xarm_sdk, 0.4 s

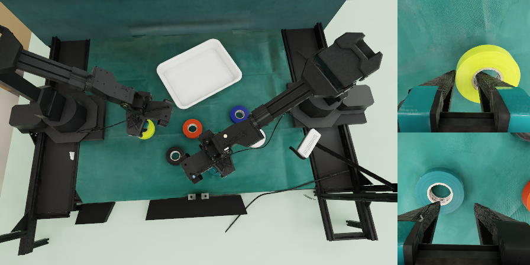R -196 -64 59, -2 4 -100, 89 46 0, 42. L -46 176 58, -1 -1 -100, -97 24 0, 25. Camera -315 -11 807, 28 -1 -96, -6 -100 -1
right.set_servo_cartesian([-195.7, -64.5, 59.2, 179.8, -2.7, 117.6])
right.set_gripper_position(530)
left.set_servo_cartesian([-46.2, 175.9, 57.9, 179.8, -0.7, -103.7])
left.set_gripper_position(315)

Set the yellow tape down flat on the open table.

right.set_servo_cartesian([-196.1, -64.2, 35.1, 180.0, -1.7, 117.6])
right.set_gripper_position(529)
left.set_servo_cartesian([-46.7, 177.2, 32.9, 179.7, 0.2, -103.8])
left.set_gripper_position(0)
